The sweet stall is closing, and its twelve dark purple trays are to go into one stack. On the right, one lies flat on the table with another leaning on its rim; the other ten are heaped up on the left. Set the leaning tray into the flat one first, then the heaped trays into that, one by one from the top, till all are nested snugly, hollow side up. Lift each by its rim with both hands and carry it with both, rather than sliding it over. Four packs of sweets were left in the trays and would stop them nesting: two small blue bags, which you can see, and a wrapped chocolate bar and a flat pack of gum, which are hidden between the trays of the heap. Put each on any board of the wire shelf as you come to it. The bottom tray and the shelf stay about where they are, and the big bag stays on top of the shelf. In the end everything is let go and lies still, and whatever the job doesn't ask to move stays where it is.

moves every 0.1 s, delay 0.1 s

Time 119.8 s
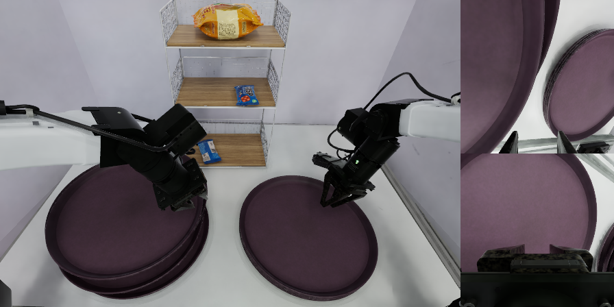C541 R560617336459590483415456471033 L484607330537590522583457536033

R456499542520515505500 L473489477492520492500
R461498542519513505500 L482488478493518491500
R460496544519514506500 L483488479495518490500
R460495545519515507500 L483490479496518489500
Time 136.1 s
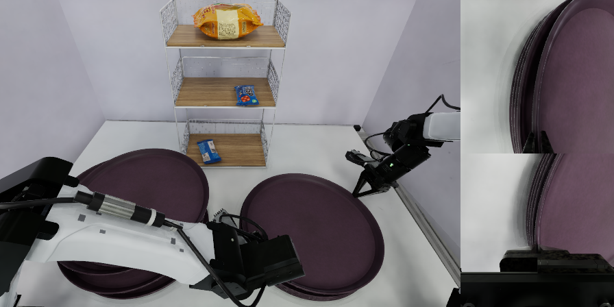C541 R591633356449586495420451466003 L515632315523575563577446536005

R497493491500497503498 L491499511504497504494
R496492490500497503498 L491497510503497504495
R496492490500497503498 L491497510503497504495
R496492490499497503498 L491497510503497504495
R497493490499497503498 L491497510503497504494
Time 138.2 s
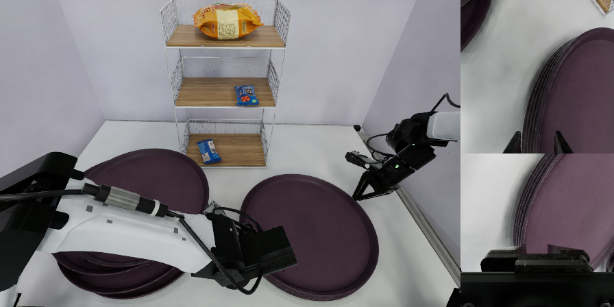C541 R589630351445583490427446458029 L508632322512572568578451539029

R513489521501509496500 L508478479496506494500
R513481523502510495500 L509466480495507494500
R504481520502512496500 L501456484491510494500
R494483517502513496500 L496450487487514495500
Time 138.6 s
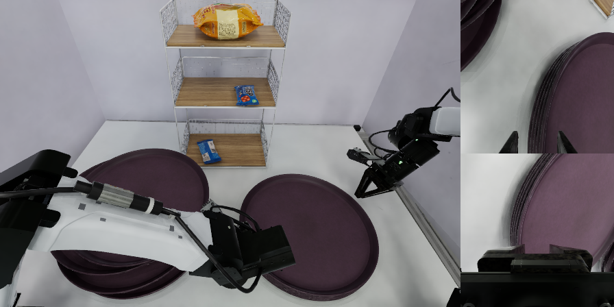C541 R589626351444582489428446457032 L506630321509573568579453539033

R490488517501514496500 L495454488485516495500
R481494516500516496500 L487463491484518496500
R474500514498517497500 L481475489483520498500
R469503513498518497500 L476484487482522500500
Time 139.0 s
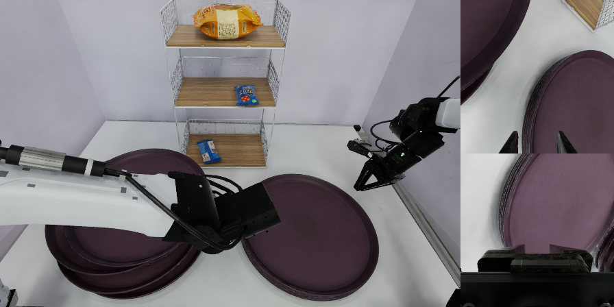C541 R585619350445583492427447457032 L499615325514577562580455539033

R479505517499517497500 L486489483485520499500
R477505520501518497500 L488489484486520497500
R474506522501519497500 L487490484487521496500
R466507520501519498500 L479491488486522496500
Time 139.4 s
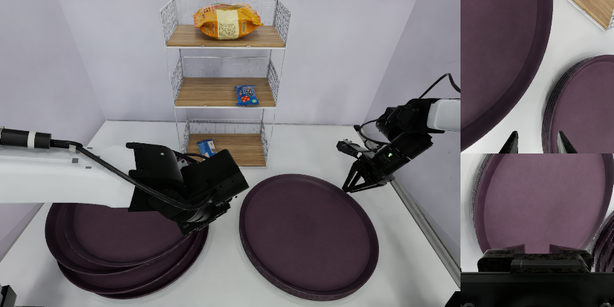C541 R576617348445583493425447461032 L488611328515584552585462537033

R460504521502519498500 L475488492487521494500
R461504523503520498500 L477488492489521492500
R462503524503521498500 L478491491490522492500
R474505527503520498500 L492495487492521492500
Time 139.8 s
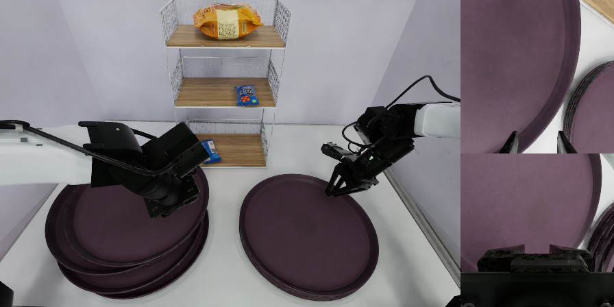C541 R563617344445583493424446464032 L474608332516588544588467535033

R474505527503521498500 L493498489493520491496
R473505528503522498500 L492499490494520491500
R465505525503521498500 L483501494494520490500
R471504527504520498500 L493496495496518489500
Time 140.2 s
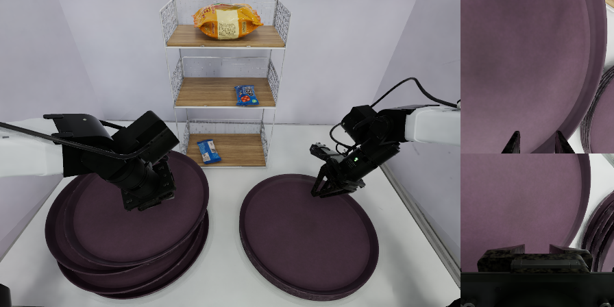C541 R553616342444583495422446468033 L462609333518591537590470531030

R471503529505521498500 L495496494498519488500
R470503530505522498500 L495498495499520488500
R463502528505522498500 L487501498499520488500
R469501528505521499500 L496497499500518488500
